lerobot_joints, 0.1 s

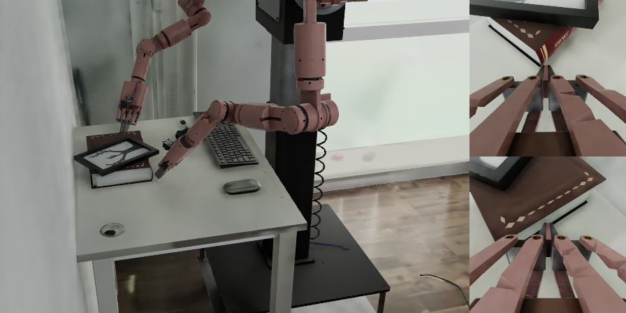R joints -72 76 73 -58 63 43 -59, 543 -171 31, 36 53 -77, 83 -56 1, 0. L joints -90 -87 144 -86 16 39 -32, 453 121 30, 44 -47 -76, -73 -68 0, 0. Torso joints 222. Base. Head 0 52. Camera 607 1665 867, -22 -86 -45, -97 24 0
{"right_j1.pos": -71.6, "right_j2.pos": 76.4, "right_j3.pos": 73.2, "right_j4.pos": -58.1, "right_j5.pos": 62.8, "right_j6.pos": 42.7, "right_j7.pos": -58.6, "right_grip.pos": 0, "left_j1.pos": -89.7, "left_j2.pos": -87.3, "left_j3.pos": 144.0, "left_j4.pos": -86.2, "left_j5.pos": 15.8, "left_j6.pos": 38.6, "left_j7.pos": -31.5, "left_grip.pos": 0, "t1.pos": 222.3, "forward.pos": 0.0, "left.pos": 0.0, "turn_left.pos": 0.0, "pan.pos": 0.0, "tilt.pos": 51.7}

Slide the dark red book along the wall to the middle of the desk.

{"right_j1.pos": -71.4, "right_j2.pos": 77.6, "right_j3.pos": 72.6, "right_j4.pos": -58.1, "right_j5.pos": 61.1, "right_j6.pos": 42.1, "right_j7.pos": -57.2, "right_grip.pos": 0, "left_j1.pos": -88.6, "left_j2.pos": -85.4, "left_j3.pos": 143.7, "left_j4.pos": -88.0, "left_j5.pos": 15.5, "left_j6.pos": 38.2, "left_j7.pos": -31.4, "left_grip.pos": 0, "t1.pos": 222.3, "forward.pos": 0.0, "left.pos": 0.0, "turn_left.pos": 0.0, "pan.pos": 0.0, "tilt.pos": 51.6}
